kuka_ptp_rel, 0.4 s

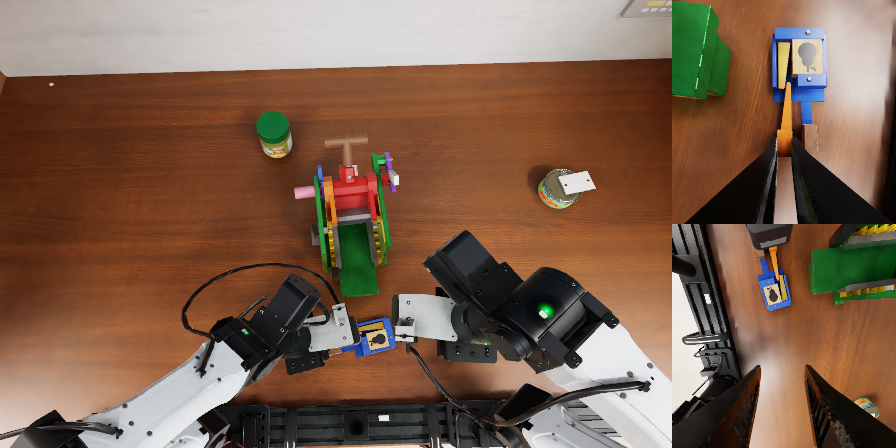R joints 38 64 58 -76 -2 -49, 146 -127 163, 9 12 -99, 99 -7 8, 45. L joints -42 73 22 -17 17 34, 145 53 19, 8 -47 -88, -98 -20 2, 13. Camera 67 31 785, 36 0 -93, -2 -100 -1

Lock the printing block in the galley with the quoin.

R: GRIP(45.8)
L: PTP_REL {A1 -0.74, A2 1.60, A3 0.93, A4 0.91, A5 -0.31, A6 -0.68}
L: GRIP(0.0)
